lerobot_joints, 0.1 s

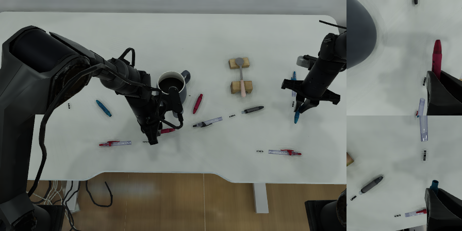R joints -7 131 -63 3 37 12, 314 -334 63, -17 6 -98, -35 -94 1, 10. L joints -34 128 -60 -23 26 64, 247 68 57, -12 -18 -98, -97 -18 15, 10. Camera -62 24 826, 42 0 -91, -1 -100 0
{"right_j1.pos": -7.1, "right_j2.pos": 131.0, "right_j3.pos": -63.4, "right_j4.pos": 2.6, "right_j5.pos": 36.7, "right_j6.pos": 11.9, "right_grip.pos": 10, "left_j1.pos": -34.2, "left_j2.pos": 128.3, "left_j3.pos": -60.0, "left_j4.pos": -23.1, "left_j5.pos": 26.0, "left_j6.pos": 63.6, "left_grip.pos": 10}

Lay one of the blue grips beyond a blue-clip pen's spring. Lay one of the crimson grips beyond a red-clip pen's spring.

{"right_j1.pos": -7.0, "right_j2.pos": 133.3, "right_j3.pos": -63.0, "right_j4.pos": 1.8, "right_j5.pos": 34.2, "right_j6.pos": 7.4, "right_grip.pos": 0, "left_j1.pos": -36.2, "left_j2.pos": 130.6, "left_j3.pos": -62.2, "left_j4.pos": -24.3, "left_j5.pos": 25.1, "left_j6.pos": 66.8, "left_grip.pos": 0}
